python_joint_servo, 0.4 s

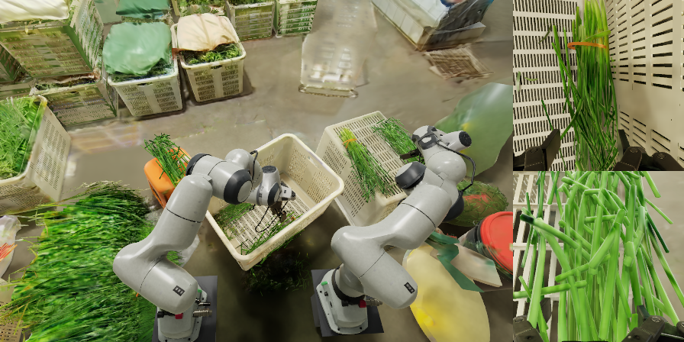R joints -52 72 15 -55 14 140 -79, 653 -837 -4, 46 8 -88, 32 -95 7, 88. L joints -32 60 -11 -103 -17 156 36, 395 -115 -164, -25 -17 -95, -81 -50 30, 65. Camera -186 37 1144, 56 -3 -83, -6 -100 0
right.servo_j([-0.912, 1.263, 0.262, -0.954, 0.244, 2.437, -1.376])
right.gripper.move(0.088)
left.servo_j([-0.551, 1.042, -0.188, -1.803, -0.290, 2.718, 0.629])
left.gripper.move(0.065)

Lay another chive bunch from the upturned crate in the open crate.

right.servo_j([-0.921, 1.271, 0.280, -0.952, 0.283, 2.457, -1.416])
left.servo_j([-0.642, 0.825, -0.112, -1.968, -0.281, 2.707, 0.508])
left.gripper.move(0.088)
